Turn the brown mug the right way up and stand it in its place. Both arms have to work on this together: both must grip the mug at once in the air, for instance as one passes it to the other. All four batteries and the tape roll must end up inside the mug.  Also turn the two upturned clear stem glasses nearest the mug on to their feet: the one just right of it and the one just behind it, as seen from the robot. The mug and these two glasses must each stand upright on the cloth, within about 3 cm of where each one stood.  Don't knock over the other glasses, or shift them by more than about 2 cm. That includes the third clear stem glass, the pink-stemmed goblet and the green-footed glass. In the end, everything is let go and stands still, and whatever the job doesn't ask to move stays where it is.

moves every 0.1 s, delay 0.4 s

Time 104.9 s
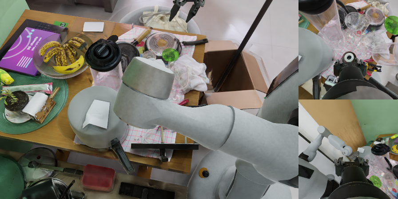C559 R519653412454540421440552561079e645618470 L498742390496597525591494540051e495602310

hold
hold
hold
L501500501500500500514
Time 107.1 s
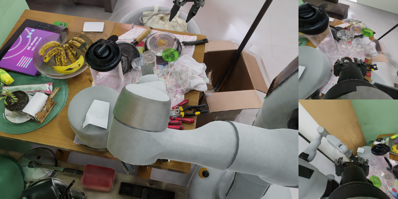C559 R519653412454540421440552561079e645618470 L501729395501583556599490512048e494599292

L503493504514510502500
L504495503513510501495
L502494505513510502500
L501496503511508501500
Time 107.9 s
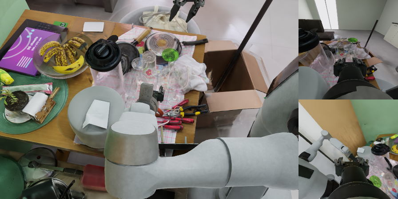C559 R519653412454540421440552561079e645618470 L506724400520555581598497479037e491610282

hold
hold
L503506508500497500500
L505510516499495500500
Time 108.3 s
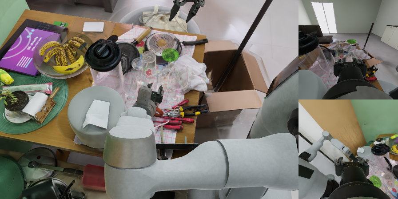C559 R519653412454540421440552561079e645618470 L506723400523549584596499474036e490613282

L509510515499497499500
L506507512
L503508510
L502506509
L501505508
L501504506
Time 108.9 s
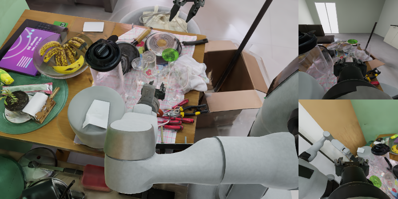C559 R519653412454540421440552561079e645618470 L507726405520549585598499478036e490615286

L501503505
L501503505
L500503504
L501503503
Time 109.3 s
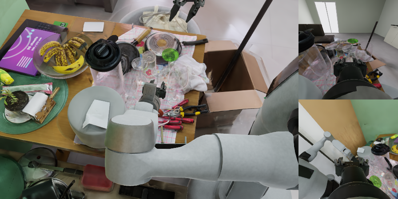C559 R519653412454540421440552561079e645618470 L508728409520549585598499478036e489617289

L501503504
L501502504
L500501502500499499464
L500500501500499499464
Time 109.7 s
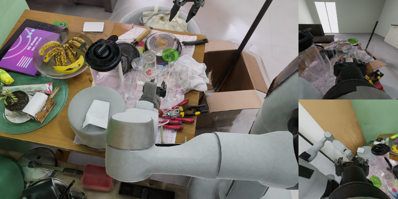C559 R519653412454540421440552561079e645618470 L508729410520549585598499478036e489618291

L501500500500500500476
L501500500500500500489
L500500500500500500489
L500500500500500500489
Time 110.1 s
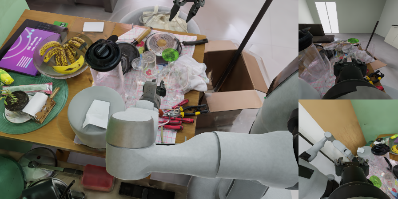C559 R519653412454540421440552561079e645618470 L509730411519549585598499478018e489619292

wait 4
L501487500
L501474500
L499459502
L500452501
L502447497503501501490
L503447493504503501490
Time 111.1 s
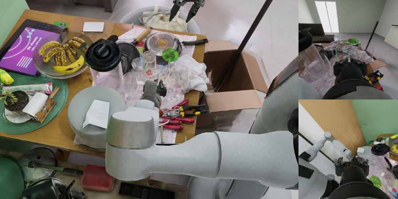C559 R519653412454540421440552561079e645618470 L509727411519550585598498479012e489617290

L504456480508505502490
L503461470512507504490
L504472463513507504490
L503472465514507504490e512514449
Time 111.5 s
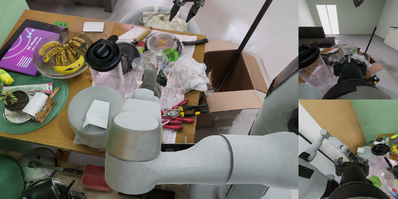C559 R519653412454540421440552561079e645618470 L509708410520548586597500478012e492606281

L503475464514507504490e514519449
L501474466514507504490
L502478472512506504490
L499482477510505504490
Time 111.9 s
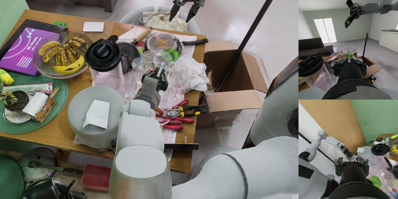C559 R519653412454540421440552561079e645618470 L510694400525536590595509470012e496604266

L499490488510505516490e510519476
L496497497512505528490e508521481
L498496502516506536490
L500497501517508541490
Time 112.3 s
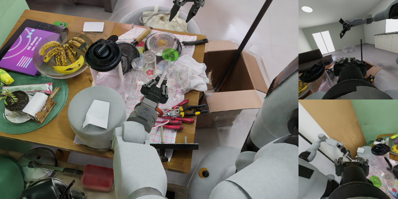C559 R519653412454540421440552561079e645618470 L512684384535519592590522462012e502611247

L500496501518508542490
L500496501518508543490
L499496501518508544490
L499495501519508544490
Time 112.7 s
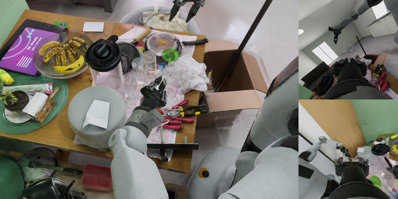C559 R519653412454540421440552561079e645618470 L511684382536518592565565462012e505617240

L499496502518508543490
L499497501517508542490
L499496501518508542490
L499497501518508542490
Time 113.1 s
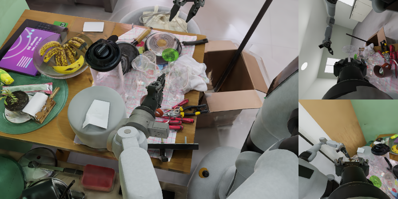C559 R519653412454540421440552561079e645618470 L511684382536519591514596475012e507622237

L498497501517508542490
L498497501518508542490
L499497501516507538490
L499498500514506533490
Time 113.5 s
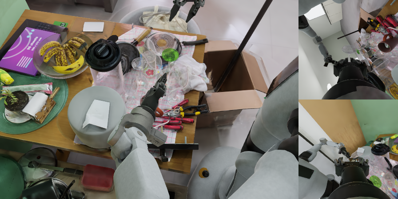C559 R519653412454540421440552561079e645618470 L511683383536519591450586502012e507624236

L499498501508503518490
L499499501502500504490
hold
hold
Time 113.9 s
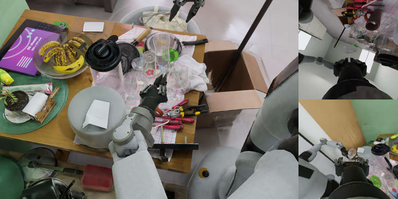C559 R519653412454540421440552561079e645618470 L510683383535519592410532528012e507625236

hold
hold
R494506490
R488511480
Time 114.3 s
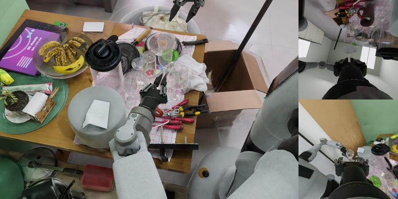C559 R519653412454540421440552561079e645618470 L510683383535519592407522531012e507624236

R487514474
R489513477
R491510482500500499500e486490500
R493508485e488487499
R495507488
R496506490
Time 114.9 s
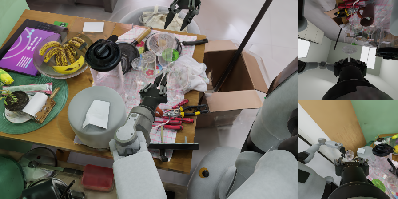C559 R514656406453540421441552562079e641618470 L510682383535518592407522531012e507624236

R497504492
R497504493e493490498
R497504494e493488498
R498504495
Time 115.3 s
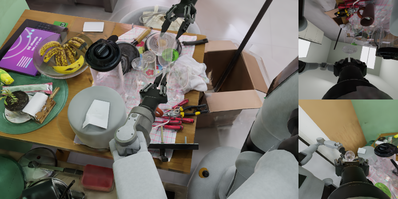C559 R511659400453540421441552562079e636614470 L510682383535518592407522531012e507625236

R498503495
R498503494
R499502496
R500502498500500499460e497491498
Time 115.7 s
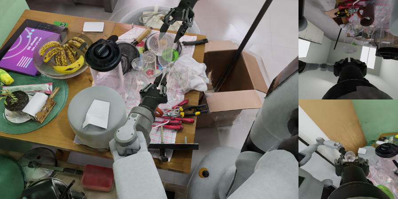C559 R510661398453540421441552562079e634612470 L510682383535518592407522531012e507625236

R500501499500500499460e497491498
R501500500500499500471
R500501500500500500484
R500501500500500500484
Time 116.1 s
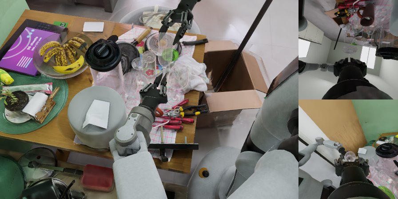C559 R509662397453540421441552562074e632611470 L510682383535518592407522531012e507625236

R500501500500500500484
hold
hold
hold
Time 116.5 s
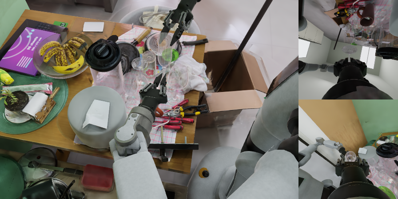C559 R509661396454540421441553561057e632609469 L510682383534518592407522530012e507625236

hold
L500500500500501500525
L500500500500500500525
L499500501500500500520
R500497500 L499500500500500500506
R500497500 L498501500
R500498500
hold
R504502513501501500490
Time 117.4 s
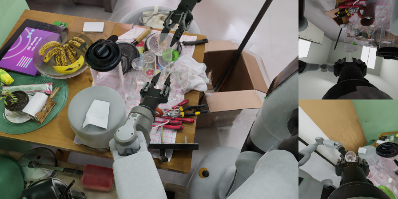C559 R509662396454541421441553562057e632610469 L510682383535518592408522531035e507624237

R508506525502502500490
R504514528507506498490
R500518522512509495490
R498517509514509495490
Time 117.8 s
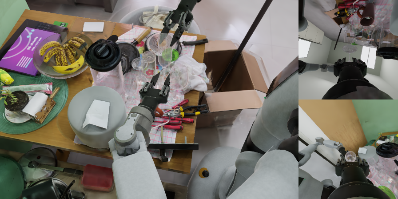C559 R510662397454541421441552561057e632609469 L510682383535518592407521531035e507624237

R496516502514509495490
R496517499514508495490e493474493 L500500500500500500511
R496517498515508495490e488468491 L500500500500500500511
R496518500516509495490 L500500500500500500519
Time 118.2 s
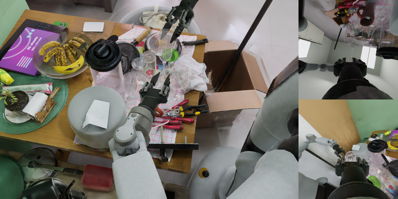C559 R510668406450550430448548571057e637609469 L510682383535518592407521531035e507624237

R496518498515508495490 L500500500500500500514
R496518498515508494490 L500500500500500500521
R496519499515508494490e469463481 L500500500500500500514
R495524500515508495490e462463478 L500500500500500500509
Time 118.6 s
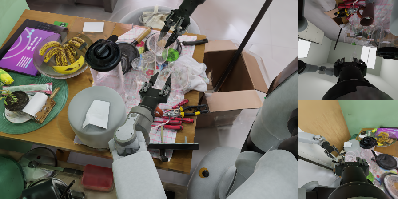C559 R507675409445567450463534586057e635601467 L510682383535518592407521531044e507624237

R495531503516509494490
R498536501510506495490
R500538498506502498490
R502534501504501498490
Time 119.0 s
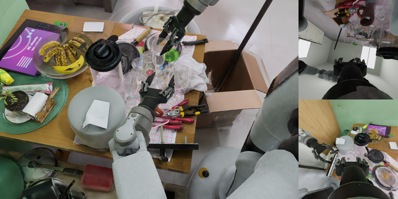C559 R504683409445580476480515597057e623590461 L510682383535518592407521531068e507624237

R503533499
R500535501
R502532502
R502528501
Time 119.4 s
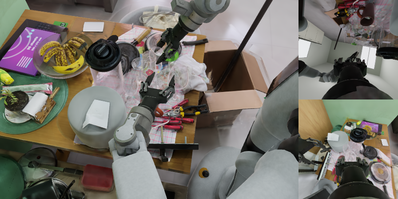C559 R502696410447585491489503599057e610586456 L510682383535518592407521531070e507624237

R500524502
R501523502e493519507
R501516502e497516506
R501512501
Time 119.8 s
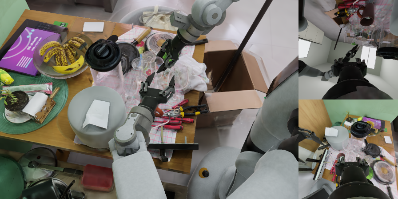C559 R503707410448585492488502599057e604590457 L510682383535518592407521531070e507624237

R499510502
R500510502
R500508502
R500507502
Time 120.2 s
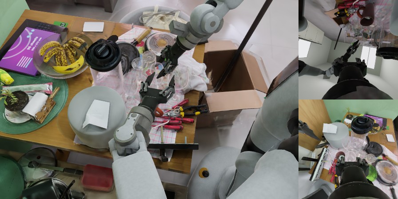C559 R503716410449585492488502599057e600597459 L510682383535518592407521531070e507624237

R500506502
R500507501
R500506501
R500506502
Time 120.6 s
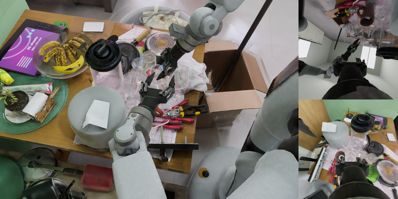C559 R503719410448585492488502599057e599599459 L510682383535518592407521531070e507624237

R500505502
R500504501
R500502501
R500501502
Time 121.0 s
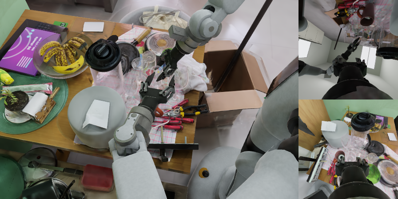C559 R503721410448585492488502599057e598600459 L510682383535518592407521531070e507624237

R500501502
R500501502
hold
hold
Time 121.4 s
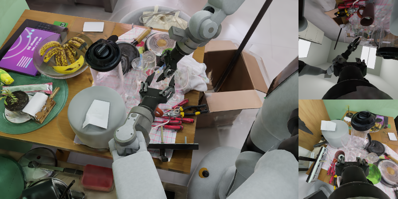C559 R503722410448585492488502599057e597601459 L510682383535518592407521531070e507624237

hold
R500502501
R500503500
R501503500500500500522
R502503500500500500522
R502502499500500500517
R501500499500500500505
hold
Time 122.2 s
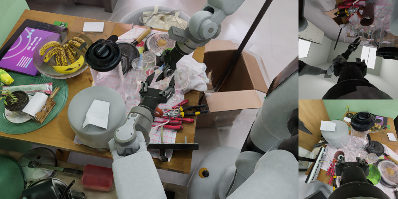C559 R502722410448585492488502599058e597601459 L510682383535518592407521531070e507624237

hold
hold
R506491500
R512481501
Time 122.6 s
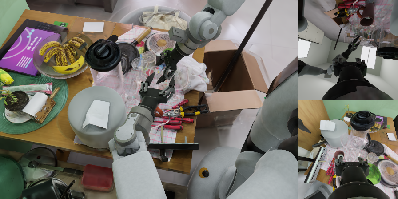C559 R503723410448585493488501599077e598601459 L510682383535518592407521531070e507624237

R514472503
R516470503
R517470503e534492507
R517470502e535495507
R515471501
R513473501
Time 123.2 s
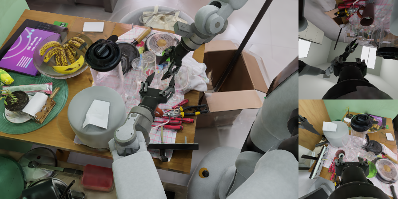C559 R508716410448585492488502599077e605597460 L510682383535518592407521531070e507624237

R507484501
R501494501
hold
hold
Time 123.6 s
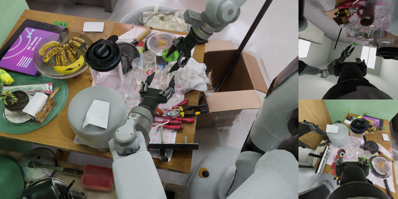C559 R515705411448585492488502599077e616594462 L510682383535518592407521531070e507624237

hold
hold
hold
hold
